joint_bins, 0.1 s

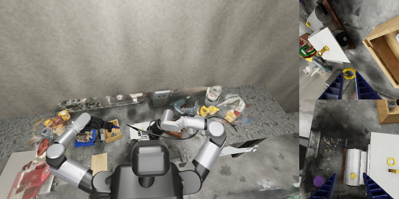R joints -108 -67 82 -117 61 -55 55, 305 -4 172, -6 52 -85, 97 23 7, 48. L joints -81 89 -81 -86 -31 -61 111, 422 219 151, 8 -67 -74, 38 70 -60, 22. Camera -106 -21 1155, 62 -2 -78, -5 -100 -1

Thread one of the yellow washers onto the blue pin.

123 130 132 122 135 126 137 133 127 125 131 132 116 123 128 40
